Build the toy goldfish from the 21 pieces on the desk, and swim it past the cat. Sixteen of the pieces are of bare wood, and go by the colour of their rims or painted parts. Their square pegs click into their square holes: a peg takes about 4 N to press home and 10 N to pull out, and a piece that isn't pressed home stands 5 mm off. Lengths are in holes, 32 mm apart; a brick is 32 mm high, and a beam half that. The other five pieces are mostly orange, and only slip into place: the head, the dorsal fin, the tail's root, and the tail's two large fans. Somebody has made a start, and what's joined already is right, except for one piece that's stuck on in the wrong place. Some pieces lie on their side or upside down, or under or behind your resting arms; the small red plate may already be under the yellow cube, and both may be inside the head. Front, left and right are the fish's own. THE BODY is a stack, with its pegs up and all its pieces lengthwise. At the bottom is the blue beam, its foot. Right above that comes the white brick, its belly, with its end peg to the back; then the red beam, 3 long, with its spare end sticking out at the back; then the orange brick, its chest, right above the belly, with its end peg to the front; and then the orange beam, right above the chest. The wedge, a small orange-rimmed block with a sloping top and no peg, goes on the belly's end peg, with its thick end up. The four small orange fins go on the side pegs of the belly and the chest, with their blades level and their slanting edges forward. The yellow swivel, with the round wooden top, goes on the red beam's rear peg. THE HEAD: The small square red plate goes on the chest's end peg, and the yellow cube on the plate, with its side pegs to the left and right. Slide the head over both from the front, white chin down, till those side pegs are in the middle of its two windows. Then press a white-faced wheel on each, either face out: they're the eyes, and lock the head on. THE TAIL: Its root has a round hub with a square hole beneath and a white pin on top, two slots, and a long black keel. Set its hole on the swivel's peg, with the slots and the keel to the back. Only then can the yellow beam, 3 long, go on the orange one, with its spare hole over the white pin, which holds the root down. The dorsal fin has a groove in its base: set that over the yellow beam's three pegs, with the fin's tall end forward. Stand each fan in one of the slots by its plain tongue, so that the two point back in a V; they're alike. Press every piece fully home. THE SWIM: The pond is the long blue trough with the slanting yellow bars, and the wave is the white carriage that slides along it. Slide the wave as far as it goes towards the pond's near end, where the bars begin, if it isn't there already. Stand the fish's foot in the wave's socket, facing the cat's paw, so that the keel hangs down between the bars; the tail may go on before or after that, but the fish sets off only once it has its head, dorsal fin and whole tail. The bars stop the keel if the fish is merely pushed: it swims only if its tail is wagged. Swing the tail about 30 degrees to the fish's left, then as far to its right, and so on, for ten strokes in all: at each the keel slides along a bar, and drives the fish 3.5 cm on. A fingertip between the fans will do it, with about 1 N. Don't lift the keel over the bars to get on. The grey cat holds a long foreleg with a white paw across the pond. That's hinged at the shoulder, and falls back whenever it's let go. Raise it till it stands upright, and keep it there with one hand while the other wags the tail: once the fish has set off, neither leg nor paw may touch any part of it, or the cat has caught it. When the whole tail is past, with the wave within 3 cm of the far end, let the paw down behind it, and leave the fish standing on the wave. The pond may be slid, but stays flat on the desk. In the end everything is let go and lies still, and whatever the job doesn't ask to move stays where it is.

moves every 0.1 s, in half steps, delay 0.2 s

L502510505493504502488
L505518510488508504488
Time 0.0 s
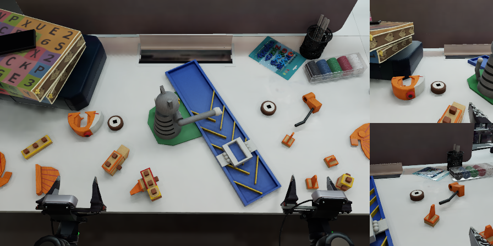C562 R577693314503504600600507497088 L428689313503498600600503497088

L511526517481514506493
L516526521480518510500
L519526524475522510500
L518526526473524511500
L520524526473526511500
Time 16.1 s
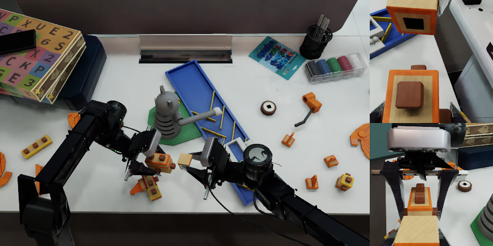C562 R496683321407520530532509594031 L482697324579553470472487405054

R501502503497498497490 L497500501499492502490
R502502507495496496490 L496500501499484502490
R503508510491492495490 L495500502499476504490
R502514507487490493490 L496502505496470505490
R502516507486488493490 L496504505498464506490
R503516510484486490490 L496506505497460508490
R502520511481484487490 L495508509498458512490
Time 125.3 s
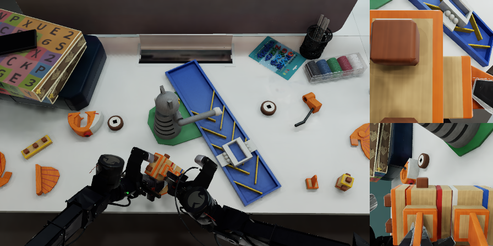C562 R485696318445543572553584490005 L481709318570562536571450449031

R501498503502500501540 L494506504
R501498503502500501540 L494506504
R493504495498496499538 L508494494499504496490
R488520487493490495518 L535472485502516484490
R490522488493490495506 L534470489502516484490
R494518492495494496500 L524476492503512486490
R498512495 L517484495501508490490
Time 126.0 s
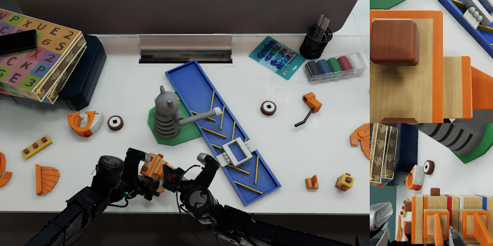C562 R486693320446539574550586491052 L477713319562568539578455456031

R501508496 L510492495500506494490
R511498481 L504498495
R520488467
R533474455498500499500
R543468452
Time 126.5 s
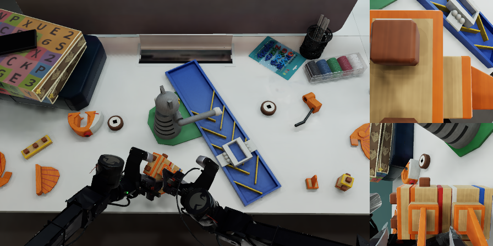C562 R486695317444542572552585491053 L479710318567564537573451452031

R534478463
R549494481495504496500
R569504491491502490500
R570504493489502490500
R570512501486500486500
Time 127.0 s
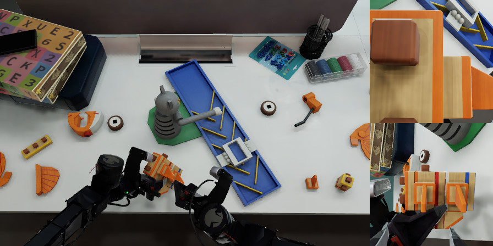C562 R496689308445544571553584490053 L479710318568564537573451452031

R571520508485498484500
R574522512485498482500
R573524511485496482500
R573524511486498480500
R570522512486496480500
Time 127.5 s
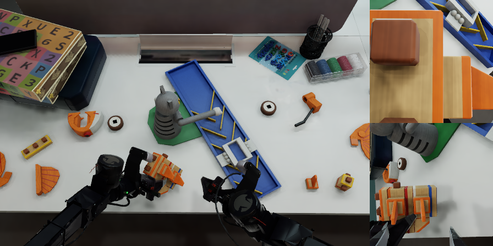C562 R513691310450556566561577481053 L479710318568564537573451452031

R571518508485496482500
R572516507485496484500
R571518502485496484500
R571516502485496484500
R571514502482496485500
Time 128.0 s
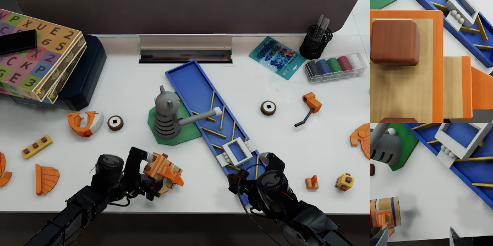C562 R529696313458569559570566473053 L479710318568564537573451452031

R570514501482496485500
R572516500482496485500
R574514501484496486500
R571512502483496488500
R570512501483496488500
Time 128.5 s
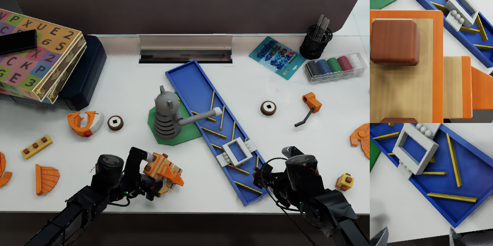C562 R549699315468582548577552463053 L479710318568564537573451452031

R571512502483496488500
R571510502483496488500
R571510502483494488500
R571510502483494490500
R570512501483496490500
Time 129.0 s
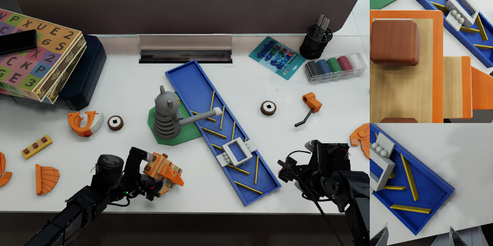C562 R565702316476590537581540458053 L479710318568564537573451452031

R570512500483496490500
R573512498483496490500
R573512498483496490500
R573514497483496490500
R575514497481496489500
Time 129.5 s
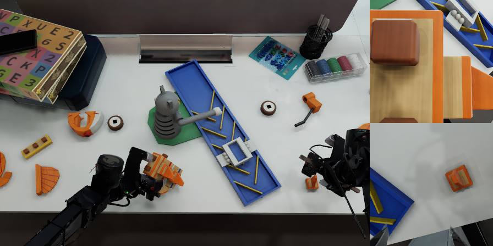C562 R585705318484596524585526454053 L479710318568564537573451452031

R573514498481496489500
R571516498481496487500
R565516498483498488500
R556514499486498491500
R543510498487498493500
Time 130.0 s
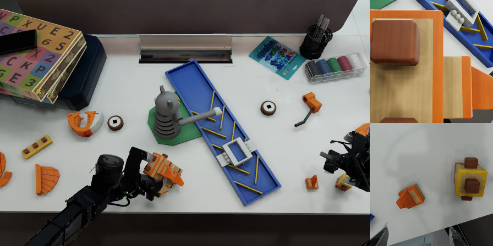C562 R602708320492599511588512454053 L479710318568564537573451452031

R531512496491498495500
R523516495493500495500
R518516496495500496500
R518514498
R514512497494500498500
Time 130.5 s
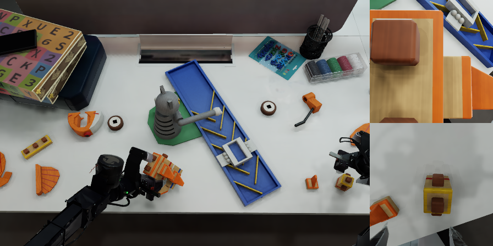C562 R611712320497600504589504454053 L479710318568564537573451452031

R513512498
R513510498495500496500
R513510498
R510506497
R505502498
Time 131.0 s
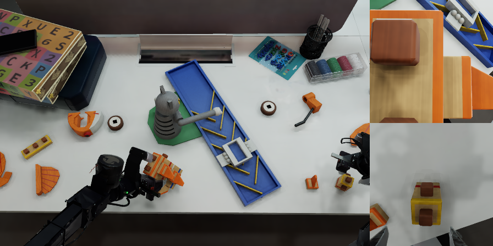C562 R614715320499600501589501455053 L479710318568564537573451452031

R501502496
R501502496
R501500496
R501500496
R501500496
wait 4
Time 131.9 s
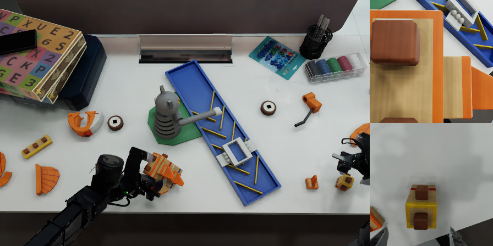C562 R615715320500600501589500455053 L479710318568564537573451452031

hold
R500516500500502500500
R503530499499504502500
R502526501
R501522503
R499522504
R499526502
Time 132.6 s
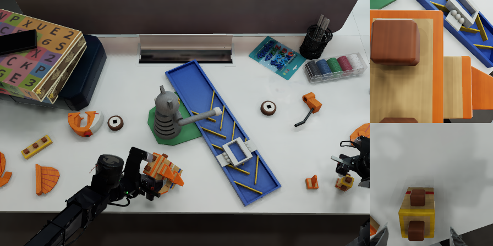C562 R615719319499600499589500454053 L479710318568564537573451452031

R501522504
R501512504
R499510504
R497514503
R499518502
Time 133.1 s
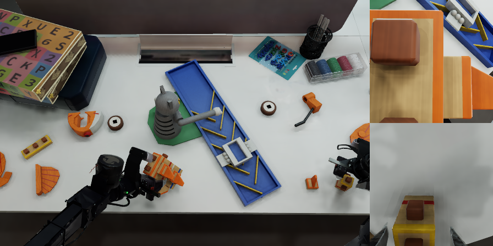C562 R615723320499600500589500454053 L479710318568564537573451452031

R499518502
R499512504
R499506504
hold
hold
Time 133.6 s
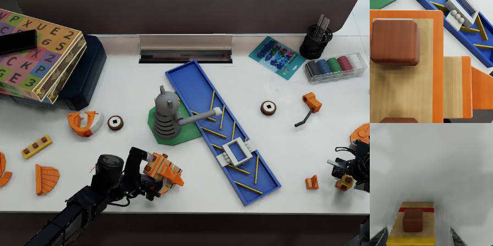C562 R615726320499600500589501454053 L479710318568564537573451452031

hold
R497502501500500500460
R498500499500500500460
R498500499500500500461
R500500500500500500470
R500500500500500500470
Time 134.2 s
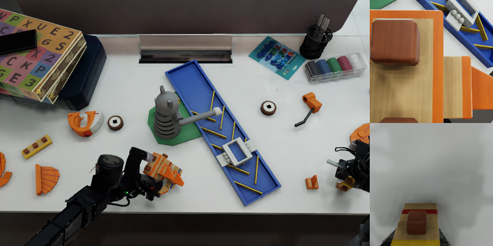C562 R615727320499600500588501453031 L479710318568564537573451452031

R500500500500500500470
R500478500 L508500501503504499490
R500458500 L516500502505510498490
R483438500501498504490 L525496502510516497490
R467430499500496511490 L531492503513520494490
R469450497500496511490 L526488505512516496490
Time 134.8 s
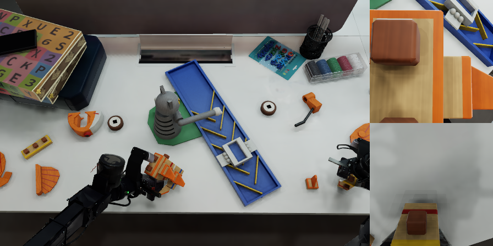C562 R615722320499600500588501453031 L481711318569564535571451449031

R458460498501496515490 L528488506513516494490
R442462501501494522490 L531488507513518494490
R428454504501492526490 L534490506515522495490
R425458503501490526490 L537486505515524493490
R422462504503490529490 L537486505515524493490
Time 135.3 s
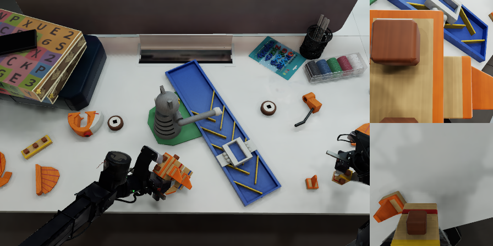C562 R605711321488599501590512457031 L486711319575559530562453437031

R427466503503492527490 L537488505515522493490
R426468505503492529490 L537488505515522493490
R422468504503492529490 L537488503515524493490
R424470505503492529490 L535486502515524495490
R427470503503492529490 L535488502515524495490
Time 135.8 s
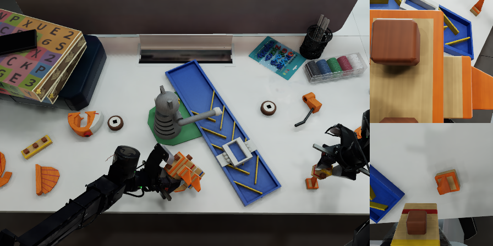C562 R588704322467595501588531464031 L494710320581554521548457424031

R424468505504492529490 L535490502515524493490
R425470503503492527490 L534492499513522492490
R425468503503492529490 L536488500513522492490
R423466502502492530490 L536488500513524492490
R427468502503492529490 L534490499513524492490
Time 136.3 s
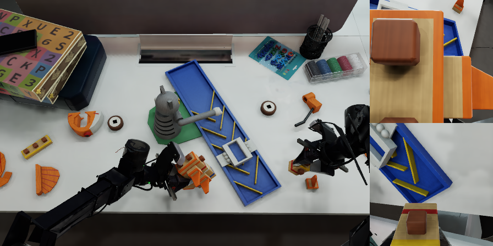C562 R572698324449586500582549471031 L501710321586549512533464413031

R425468501503492529490 L533490497513524492490
R425466501502492530490 L535490498513524492490
R427466502502492530490 L533490497513522492490
R431466503500494530490 L531492496511522493490
R435468504501494526490 L529492496511520493490
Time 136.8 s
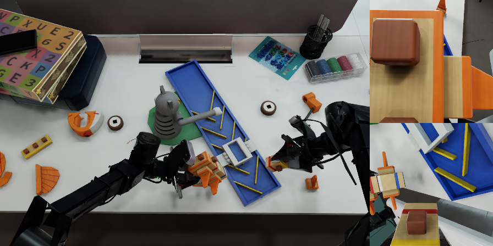C562 R555692324432574497572565477031 L509709322589545502517471406031

R443470505502494524490 L525492494508518494490
R454472505503496520490 L519494494506516496490
R473482503502498513490 L511494493503510497490
R476488502500498511490 L509494493503510497490
R474492501501498509490 L511494493501510496490
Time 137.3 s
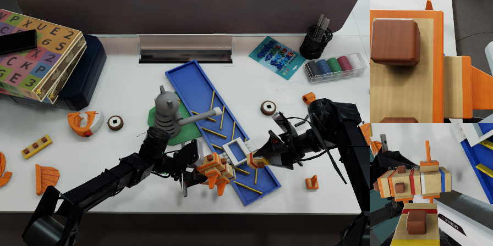C562 R543687324422562494562576480031 L514708322590542494504478403031

R471492503501498509490 L513494494501510496490
R476494502501500509490 L511494493501510496490
R478494501501500509490 L509494493501508496490
R480492501501500509490 L509494493501508496490
R480488501503500510490 L510494495501508496490
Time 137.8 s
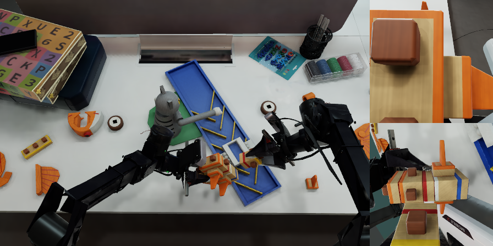C562 R538687325420559493559578481031 L516708322591541491499481402031

R481490500502500507490 L508492494501508496490
R487490500502498507490 L505494493501506498490
R494490500502500505490 L503494492
R496490501 L503494492
R496490501 L505494493
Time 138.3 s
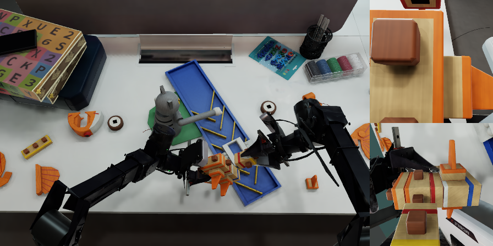C562 R535688325419558493558579481031 L517708322591541490497482402031

R496490501 L504494495
R496490499 L501494496
R496492499 L501498496
R498494499 L501500498
hold
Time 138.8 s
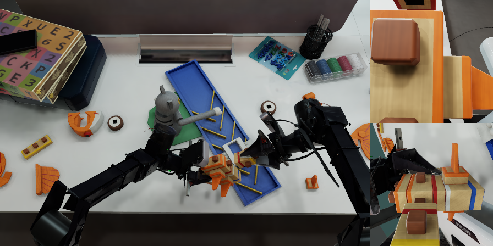C562 R535687325418557493557580481031 L518708322591540488495482402031

hold
hold
R494502500501498503490
R490506499
R492506499
R492508499501500503490
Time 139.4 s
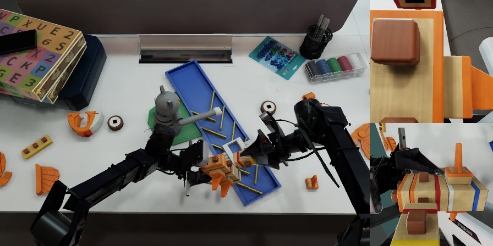C562 R534686324417555493556581482031 L518708321591540488495482402031

R490508499
R492508499
R497504501
hold
hold
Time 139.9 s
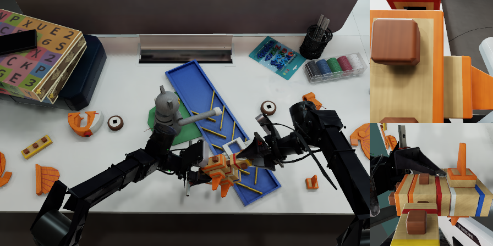C562 R532688324416554493555582483031 L518708321591540488495482402031

hold
hold
hold
R498502499
R496504499
R494500500
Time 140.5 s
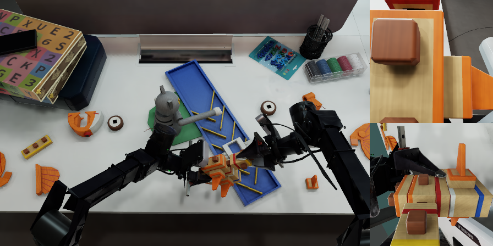C562 R532688324416554493555582483031 L518708321591540488495482402031

R493498502
R498500499
R501502496
R503504499
R504506501
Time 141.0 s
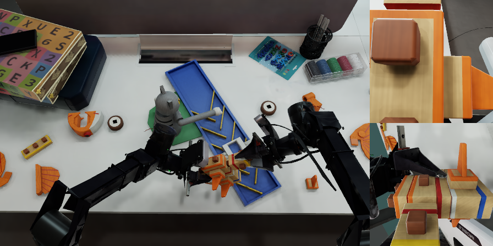C562 R531688324416554493555582482031 L518708321591540488495482402031

R501504504
R497502508
R497502503
R498502499
R496502499
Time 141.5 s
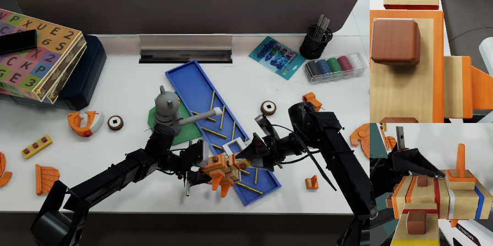C562 R532689324416554493555582482031 L518708321591540488495482402031

R492502499
R494502500
hold
hold
hold
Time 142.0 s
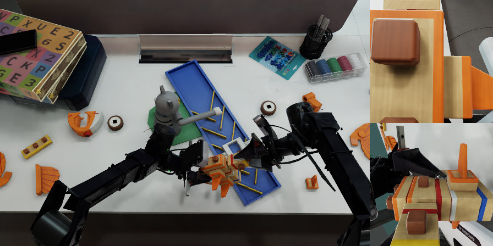C562 R531689324416554493554582482031 L518708321591540488495482402031

R498502499500498500490 L504492499501502496490
R496504499 L506486500504502495490
R491508497498498499490 L511478500507504492490
R489512496 L513472500508504490490
R489512496 L513468498508506488490
R489512494496498499490 L516464497511506487490
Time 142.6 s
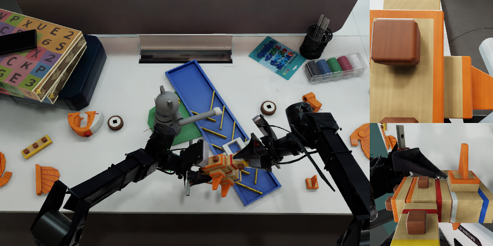C562 R530689324416554493554582482031 L518707322591540488494483402031

R492510493498498495490 L516464497510506489490
R492508493499500491490 L516466497510506489490
R491508495496496492490 L516466497510508489490
R492510497492492497490 L516464497508506488490
R495514496492492504490 L515466495508506488490
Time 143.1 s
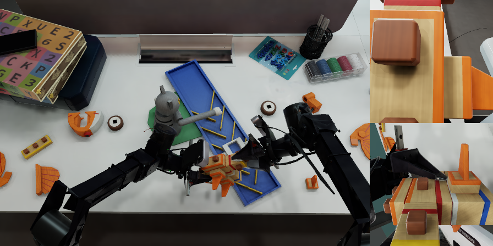C562 R529689324417555494556581483031 L518707322591540488495483402031

R497516490494496511490 L515468493508508488490
R496514488497500508490 L515466493509508486490
R492512487499504502490 L513468492509508486490
R491510490498500495490 L513468494508508488490
R489510494494494492490 L510468495506508489490
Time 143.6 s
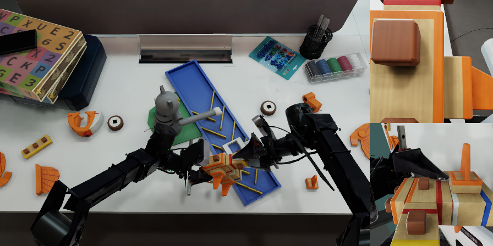C562 R530690324414551493552584482031 L518707322591540489496483402031

R491510497494494494490 L504482495502504494490
R493510495495496496490 L500492494499504497490
R496510494 L498498493496504499490
R498508495496498499490 L496504494496502501490
R497506497 L494508494496502501490
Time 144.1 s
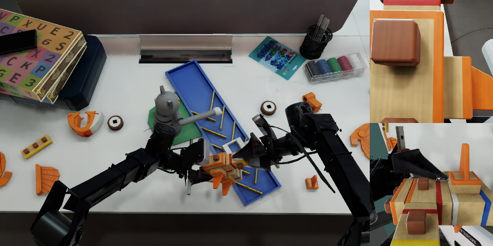C562 R530689324416554494554583483031 L519707322591540489495484401031

R499506497 L491512495495500502490
R501504498499500497490 L489518494492500506490
R501504498 L487522495491498507490
R503504499 L485524495491498507490
R502504501 L485524495491498507490
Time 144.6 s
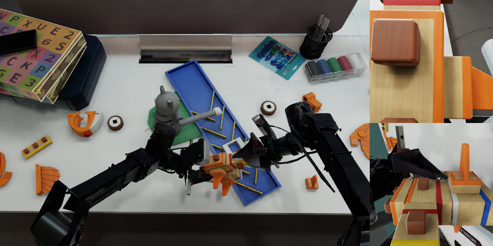C562 R530689324416554494554582483031 L519707322591540489495484401031

R500504500 L485524495491498507490
R502504501 L485524495491498507490
R502504501 L485524495491498507490
R500504500 L487524495491498507490
L486522497491498507490
L490520499494498506490
L492518499494496506490
R503498503 L493516502496496505490
R503498503 L493514502496496505490
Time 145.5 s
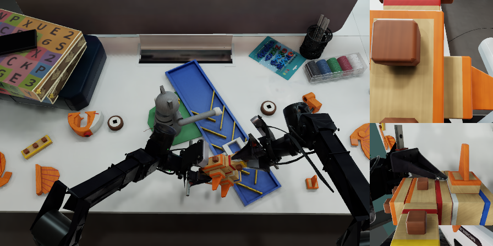C562 R529690324417555492555582482031 L518707321591540487494482402031

R503498503 L493514502496496505490
R503498503 L493514502496496505490
R503498503 L493512502496496505490
R503498503 L493512502496496505490
R503498503 L493514502495496507490
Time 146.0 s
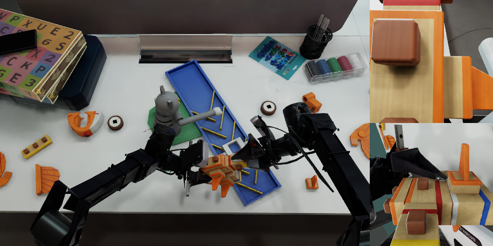C562 R529690324417555492555582482031 L518707321591540488494482402031

L495512502496498505490
L495512502496498505490
L495512502498496506490
L493512502498496506490
L493512502498496506490
R501498503502500501515 L493512502498496506490
R501498503502500501515 L493512502498496506490
R502498501502500501513 L493512502498496506490
R489500490 L508492507
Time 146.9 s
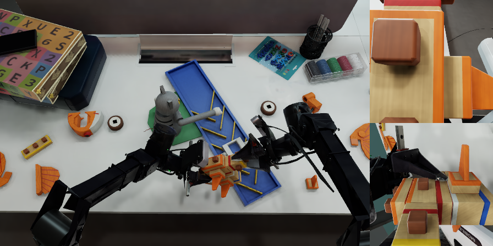C562 R530690325417555494555582482038 L517709321590541487495479402031

R489500490 L510488508506500496490
R491500490 L508488507505500498490
R496498494 L507490505
R516490497 L504494501
R532480499496500499500
